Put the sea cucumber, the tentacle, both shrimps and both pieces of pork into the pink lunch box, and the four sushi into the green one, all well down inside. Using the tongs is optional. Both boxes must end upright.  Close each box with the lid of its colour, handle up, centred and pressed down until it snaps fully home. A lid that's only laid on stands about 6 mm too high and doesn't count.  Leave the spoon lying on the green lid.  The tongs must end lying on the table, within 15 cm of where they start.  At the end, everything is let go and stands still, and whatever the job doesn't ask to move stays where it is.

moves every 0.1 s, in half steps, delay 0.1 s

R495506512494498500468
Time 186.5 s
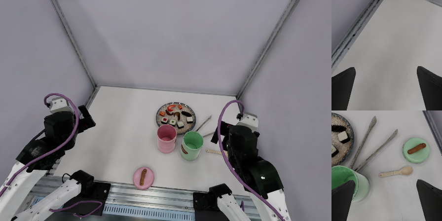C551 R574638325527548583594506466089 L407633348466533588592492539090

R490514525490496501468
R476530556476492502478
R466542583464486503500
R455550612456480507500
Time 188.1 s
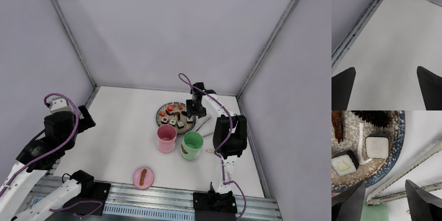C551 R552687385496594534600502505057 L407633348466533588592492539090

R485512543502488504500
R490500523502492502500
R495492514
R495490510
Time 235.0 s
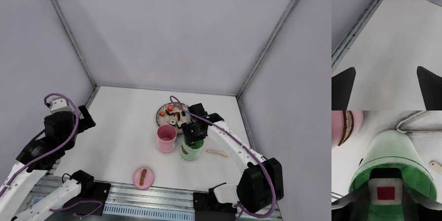C551 R541677340483594529594507534041 L407633348466533588592492539090

R516538499489504491490
R516538499489504491490
R514538499489504491490
R514538497489504491490
R514538497489504491490
R514538497489504491490
R514538497489504491490
R514538497489504491490
R514534497491504491490
R510520501495504492490
R506506504
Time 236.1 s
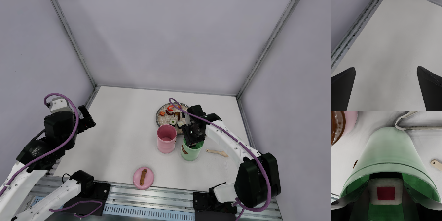C551 R542681339485596525594506533041 L407633348466533588592492539090

R502498504
hold
hold
hold
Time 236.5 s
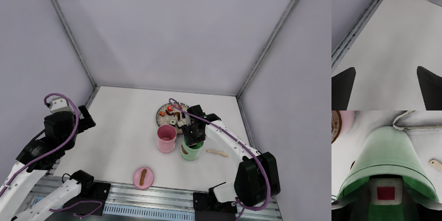C551 R543682339487596525595504532041 L407633348466533588592492539090

R500498502500502500514
R500498502500500500508
R500498502500500500508
hold
hold
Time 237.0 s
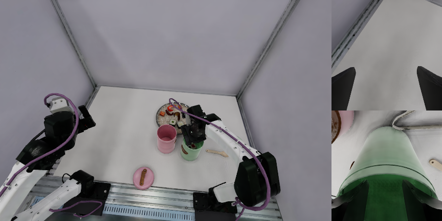C551 R543682339487596525595504532049 L407633348466533588592492539090

hold
hold
R498484504
R498470506
R495436512
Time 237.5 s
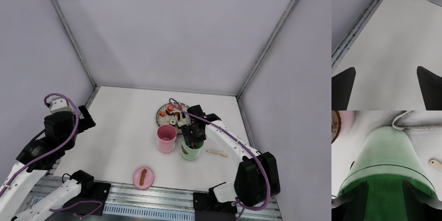C551 R543681340487596525595504532049 L407633348466533588592492539090

R493404517
R492388529500498500500
R495390533498494500500
R491428565496480500500
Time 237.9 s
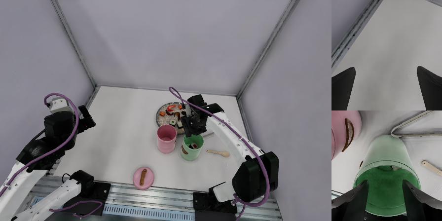C551 R541667346486595529595504532049 L407633348466533588592492539090

R487464595494464502500
R475518620494442500500
R464554629496424500500
R443582615498408504500
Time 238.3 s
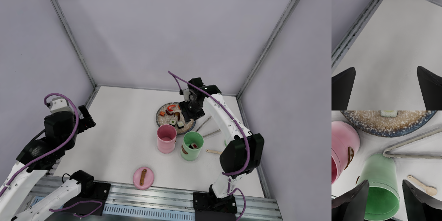C551 R539663365483595527590504543049 L407633348466533588592492539090

R426592608503398508500
R413590589507398511500
R403586574509400513500
R407568545511412513500
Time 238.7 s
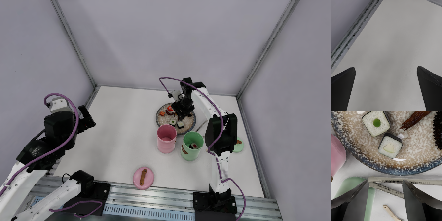C551 R532681383475596513566507575049 L407633348466533588592492539090

R406552525511420511500
R420528508511438509500
R434512505511454509500
R454498504509470509500
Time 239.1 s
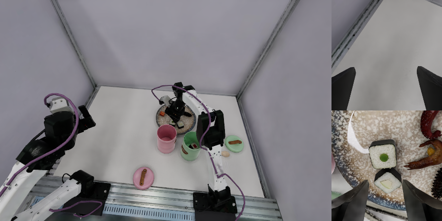C551 R521692388471595506539506592049 L407633348466533588592492539090

R468492502507480510500
R474492500503486510500
R474492498501488508500
R476492496501488508500
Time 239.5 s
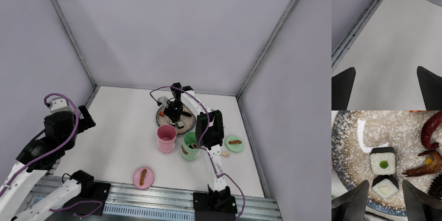C551 R519692389470595507533504594049 L407633348466533588592492539090

R476492496501490508500
R475492494501490508500
R477492494501490508500
R475492494501490508500
R477492494499490508500
R477494494499490508500
R477492494499490508500
R477492494499490508500
R477492494499490508500
R477494494498490506500
R477492494498490506500
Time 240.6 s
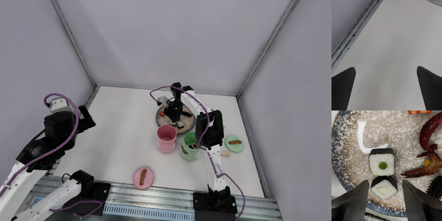C551 R519692390469595507532504595049 L407633348466533588592492539090

R481494491498492506500
R483496487498492504500
R483496487496494504500
R485496487496494504500
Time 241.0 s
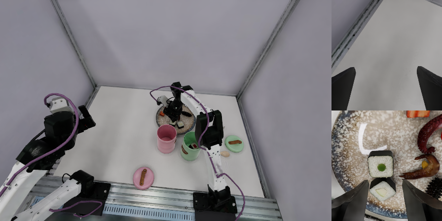C551 R518692391468594507531503595049 L407633348466533588592492539090

R485496487496494504500
R485496487496494504500
R485496487496494504500
R485496487496494504500
R487496487498494502500
R489498491
R494498494
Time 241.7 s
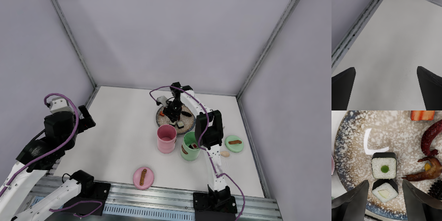C551 R516692390466594506530505595049 L407633348466533588592492539090

R498498496
hold
hold
R500512498500500500508
R500526498500500500508
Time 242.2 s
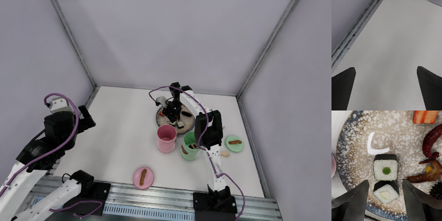C551 R516692389466594505529505596050 L407633348466533588592492539090

R500548498500502500506
R500560502
R496554506
R495544512506502504500
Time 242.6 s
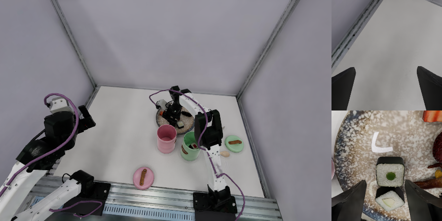C551 R516697387467594503529507596056 L407633348466533588592492539090

R495528514506502504500
R497520512
R497512510
R498512506
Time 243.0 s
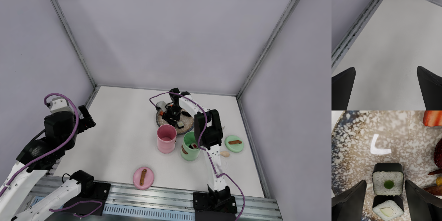C551 R516701388466594505529505596056 L407633348466533588592492539090

R500512504
R500514502
R500512502
R502514502
R502514502
R502514502
R502514500
R502514500
R502514502
R502512502
R502512502
R502512502
R502512502
R502512502
R502512502
R502512500
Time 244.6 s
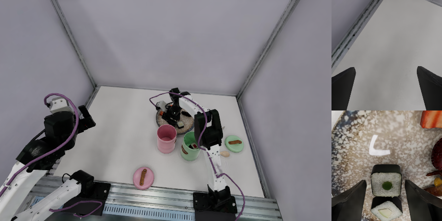C551 R515701389466594506529504596056 L407633348466533588592492539090

R502512500
R502510500
R502506500
R502504500
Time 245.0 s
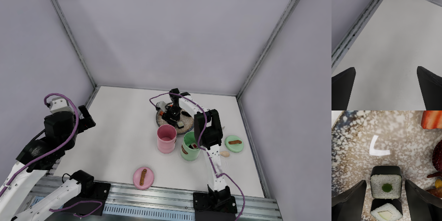C551 R515702389466594506529504596056 L407633348466533588592492539090

R502504500
R502504500
R502504500498500500460
R502504500498500500460
R502504500498502500460
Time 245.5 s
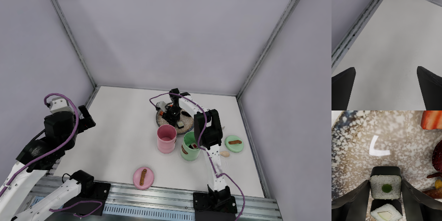C551 R515702389466594506529504596043 L407633348466533588592492539090

R502504500498502498460
R502504500498502498460
R502504500498502498460
R504502500
R504504500
R502504500
R502504500
R504502500
R504502500
R502502500
R504504500
R504504500
R502504500
R502502500
R504504500
R504502500
R502504500
R502504500
R504504500
R504502500
R502502500
hold
R504504500
R504502500
R504502500
R502504500
R502504500
R504504500
R502488502
R502472502
R502434504
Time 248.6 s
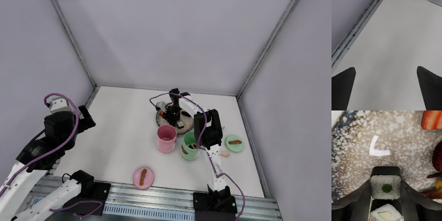C551 R515702389466594506529504596040 L407633348466533588592492539090

R502398506500504500490
R525360492500524500490
R548342470498542498490
R577338432494566496490
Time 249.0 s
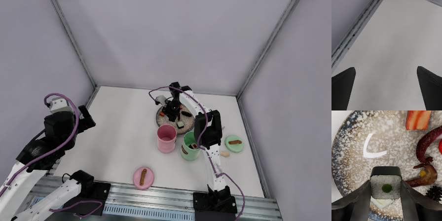C551 R515691391465593508531504595040 L407633348466533588592492539090

R594320416498580494490
R602324396504590496490
R603348376502596496490
R595394354498594496490
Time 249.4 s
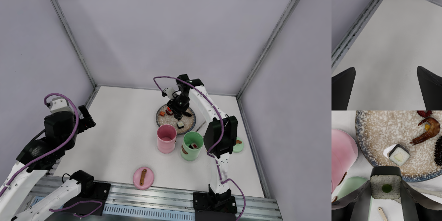C551 R525668377468593517559505581040 L407633348466533588592492539090

R587422349498592496490
R577460354500584496490
R572480364502578498490
R555510401504562498490
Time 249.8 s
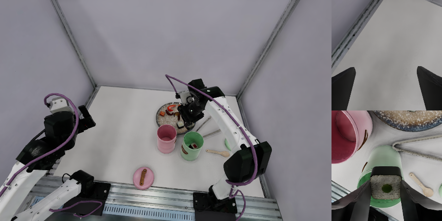C551 R538656352476594525584507553040 L407633348466533588592492539090

R536530441508546497490
R519546482508530497490
R510554505510520497490
R506550520512514497490
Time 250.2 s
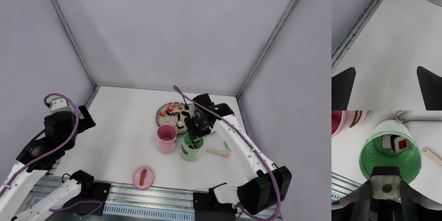C551 R543661337482595527593507537040 L407633348466533588592492539090

R504544526514512497490
R504540528516510497490
R504540528516508497490
R504544528514508497490
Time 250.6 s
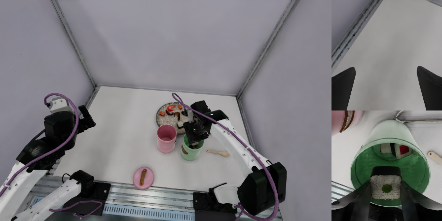C551 R543671337483595526594507534040 L407633348466533588592492539090

R504544528512508497490
R502536528512508497490
R504530528512508497490
R506516524510508497490
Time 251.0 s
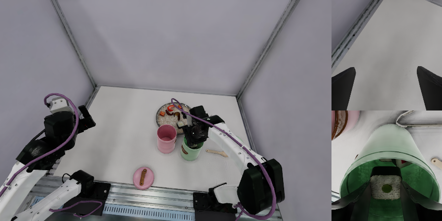C551 R543680338483595526594507534040 L407633348466533588592492539090

R506504522510508497490
R507498517510508495490
R509498513508508495490
R509500511506508496490
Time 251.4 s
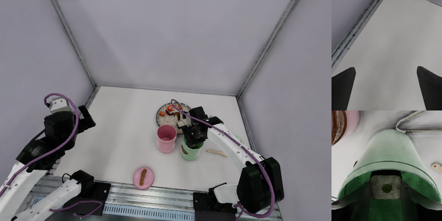C551 R542682339483594528594507534040 L407633348466533588592492539090

R509498511506508496490
R509498511506508496490
R509498511506508496490
R509498511506506496490
R509498511506506496490
R509498509506506496490
R509498507504506496490
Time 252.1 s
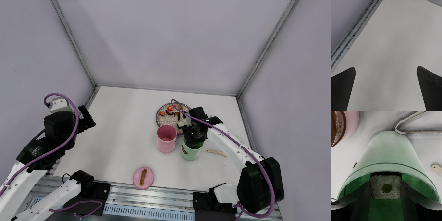C551 R542682340483594529594507534040 L407633348466533588592492539090

R509500507504506496490
R508498505504506496490
R508500505504506496490
R508500505504506496490
R508498505504504496490
R508498505504504496490
R506498506504504496490
R509498507504504496490
R509498507504504496490
R506498506504504496490
R506498506504504496490
R506498506504504496490
R507498508504504496490
R507498508504504496514
R506498506504504498508
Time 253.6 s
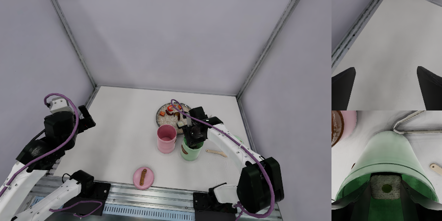C551 R543682340484594530594506533040 L407633348466533588592492539090

R504498506502504498508
R504498504
R506498502
R504498502
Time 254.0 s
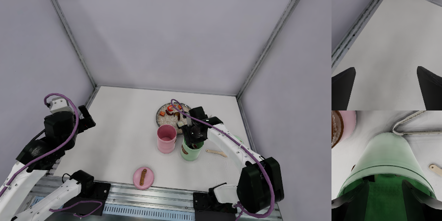C551 R543682340484594531594505533048 L407633348466533588592492539090

R504484506
R503468508
R501432514
R500396520
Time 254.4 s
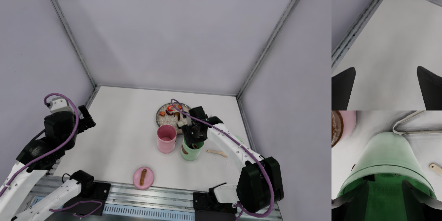C551 R543681341484594530594505532048 L407633348466533588592492539090

R497376540506508500500
R498378552504512500500
R497434587500520500500
R499484618496528500500
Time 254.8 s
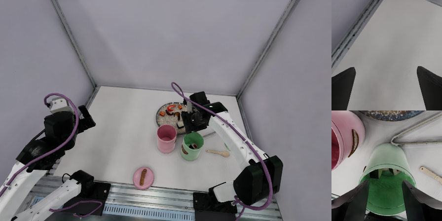C551 R540663350482591536595506531048 L407633348466533588592492539090

R498554631492524499500
R498594631490518497500
R489606617496506498500
R479598612504496500500
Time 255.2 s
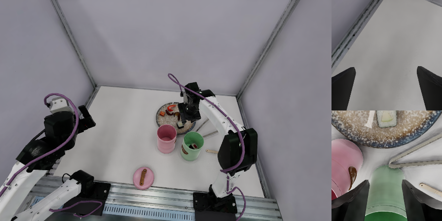C551 R537673367487595529597507523048 L407633348466533588592492539090

R473576596512488501500
R470556585516480501500
R477530566516480501500
R480512554516482501500
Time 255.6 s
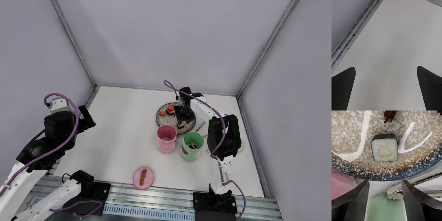C551 R535691377488596525596506526048 L407633348466533588592492539090

R485494541514486501500
R486484531512490501500
R488480525510492501500
R490482521510494501500
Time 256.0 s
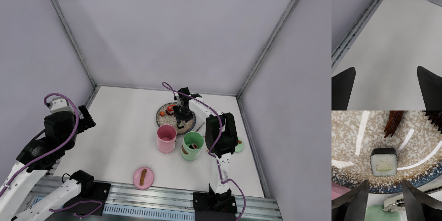C551 R534693381487595528595504530048 L407633348466533588592492539090

R491484517508494501500
R493486517508494501500
R493486515506494502500
R493486513506496502500
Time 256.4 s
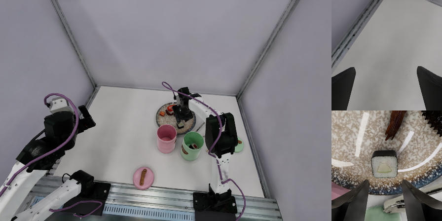C551 R533693382487595529595504531048 L407633348466533588592492539090

R495486512506496502500
R495486512506496502500
R495486510504496502500
R495486510504496502500
R495486510504496502500
R495486510504496500500
R495486510504496500500
R495486510504496500500
R495486510504496502500
R495486510504496502500
R495488508
R496490506
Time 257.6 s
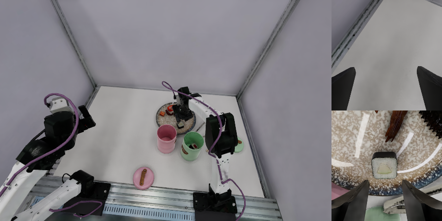C551 R533692382486594530595504531048 L407633348466533588592492539090

R496490506
R494490506
R496490506
R494490506
R494490506
R494504506504496500509
R492520507504496500509
R492540507504496500507
R494560502
R498564498
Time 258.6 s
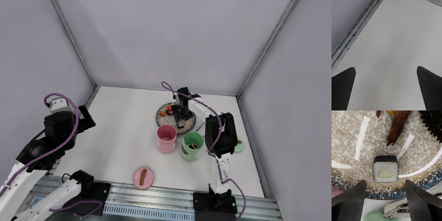C551 R532694383486594531595504531056 L407633348466533588592492539090

R498554502
R498530506
R497512508504496502500
R498506506
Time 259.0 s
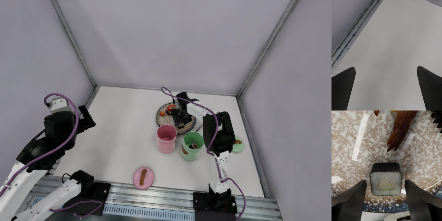C551 R532702383486594530595504531056 L407633348466533588592492539090

R500506502
R500506500
R500506498
R500506498
R502506498
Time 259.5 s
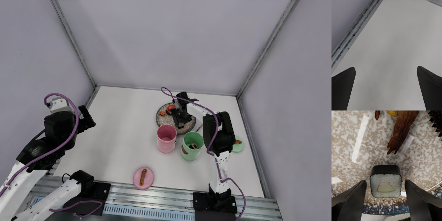C551 R532702384486594531595504532056 L407633348466533588592492539090

R502506496
R502506496
R502506496
R502506496
R502506496
R502506496
R502506498
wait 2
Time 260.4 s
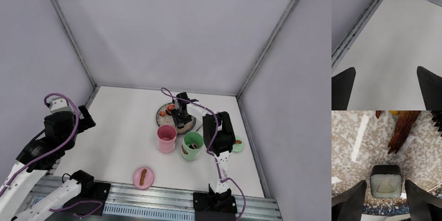C551 R532702383485594531594504533056 L407633348466533588592492539090

hold
R502502500500500500460
R502500500500500500460
R502500500500500500460
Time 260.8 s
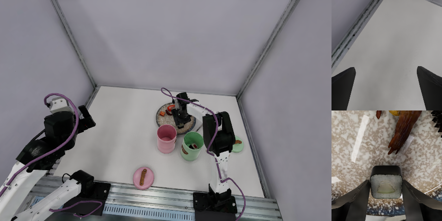C551 R532702383485594531594504533043 L407633348466533588592492539090

R502500500500500500460
R502500500500500500460
R502500500500500500460
hold
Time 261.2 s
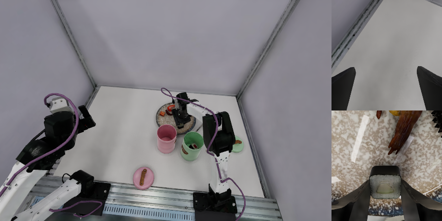C551 R532702383485594531594504534041 L407633348466533588592492539090

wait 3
R500484502
R500468502
R500430504
R500390504
R503344490506504502490
R511316465508506501490
R524304422508508503490
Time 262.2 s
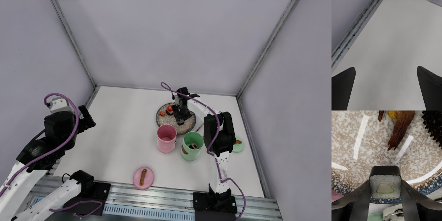C551 R532692384485594530594504534041 L407633348466533588592492539090

R528296401512510505490
R532318375510510505490
R537348353506510504490
R541408326494506498490
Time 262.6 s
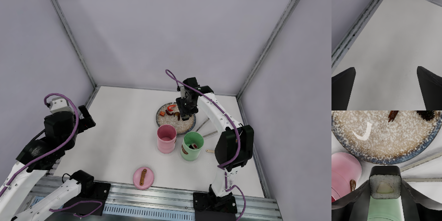C551 R535664372482590539594505533041 L407633348466533588592492539090

R544452314486502495490
R540502338483502493490
R536530369485502493490
R522550420490504495490
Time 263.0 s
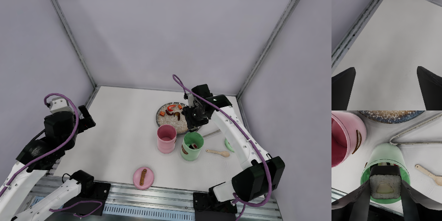C551 R541656347482592536594505533041 L407633348466533588592492539090

R511556459494504494490
R501554490
R497548508504504500490
R495544514506506500490
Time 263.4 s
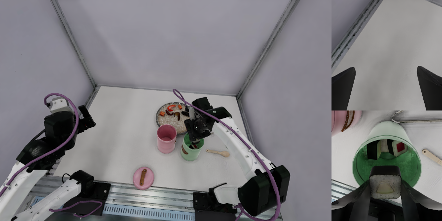C551 R544667338485595528594505534041 L407633348466533588592492539090

R495542516506506500490
R495546518506506500490
R495552516502506498490
R495544516
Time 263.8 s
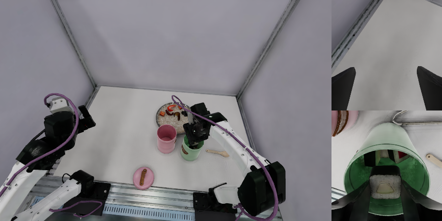C551 R544675338485595527594505534041 L407633348466533588592492539090

R495534516502506498490
R497514516506506500490
R499502514506506500490
R499496510506506500490
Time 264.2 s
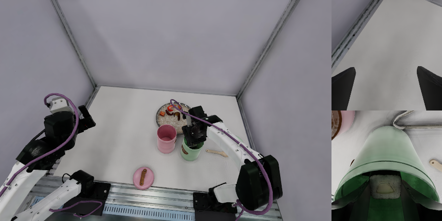C551 R543682339485595526594505534041 L407633348466533588592492539090

R500494506504506498490
R502496504502506498490
R502496502
R502496502
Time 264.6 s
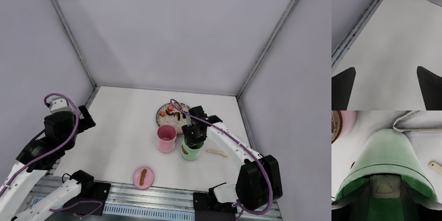C551 R543682340485595527594505534041 L407633348466533588592492539090

R502496502
R502496502
R502496502
R502496502
R500496502
R500496502
